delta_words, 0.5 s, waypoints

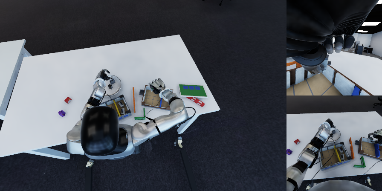R 59 750 489, -19 93 31, 48 36 -80, 23, tips -11 -79 133, -12 -115 131, 0 -81 80, 14 -82 76, 29 -85 72. L -228 729 582, 60 64 48, -56 -9 83, 33, tips -7 70 135, -10 115 132, 0 80 79, 14 84 74, 31 84 74. Camera 831, 0 87 50, 100 0 0

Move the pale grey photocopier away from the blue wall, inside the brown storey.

R left 8 down 6 away 6 ccw 17 close 23m500500500 L right 0 open 5t500501500i500499500m500500500r500500500
